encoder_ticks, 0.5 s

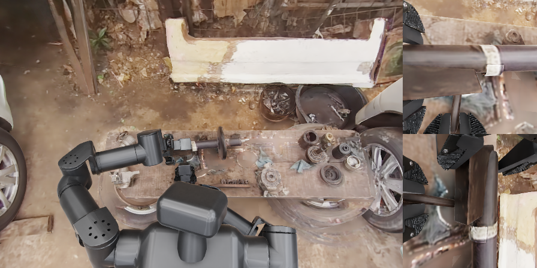R joints -12 -12 58 -102 -48 27 -61, 394 69 23, 75 12 -65, 15 -99 -1, 16. L joints -66 42 -86 -111 27 67 -22, 466 130 61, 29 -16 -94, -95 -15 -27, 70. Camera -33 -8 1317, 43 0 -90, 5 -100 2
1909,1908,2713,890,1504,2358,1357,16,1294,2528,1064,787,2355,2809,1793,70

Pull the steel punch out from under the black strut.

1907,1908,2715,893,1499,2357,1353,0,1291,2527,1067,784,2353,2804,1796,30
